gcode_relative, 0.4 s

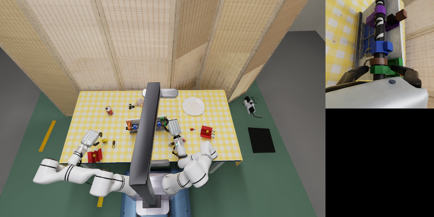R 430 -95 197, 52 62 -58, 71 6 70, 41, tips -7 69 134, -6 131 141, -14 89 85, -32 88 81, -51 93 79. L 331 373 193, 19 -32 -93, 87 -39 31, 33, tips 13 68 134, 16 123 141, 20 86 84, 37 87 77, 56 94 73. Camera -163 -44 1365, 53 -3 -85, -5 -100 1

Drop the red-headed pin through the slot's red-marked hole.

T1 G91 G1 X-10.2 Y-12.2 Z9.3 A-0.5 B0.5 C-0.3 S47.4
T2 G91 G1 X0.0 Y0.0 Z0.0 A0.0 B0.0 C0.0 S37.0
